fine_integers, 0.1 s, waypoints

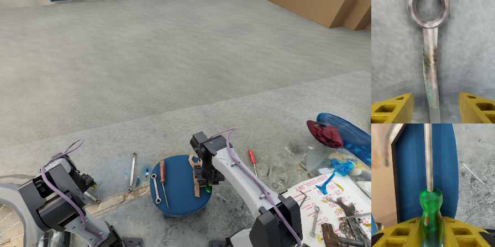R 205 -116 158, -3 0 -100, 12 -99 0, 16. L 200 416 21, 0 -1 -100, 86 -51 0, 41. Camera -88 -35 837, 67 1 -75, 3 -100 1
20474,-11571,15791,31328,1834,-438,1613,20005,41561,2106,27198,15529,-157,4135

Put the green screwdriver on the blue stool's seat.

20305,-11558,15800,31378,1824,-59,0,20100,41896,1365,27068,15798,-229,4214
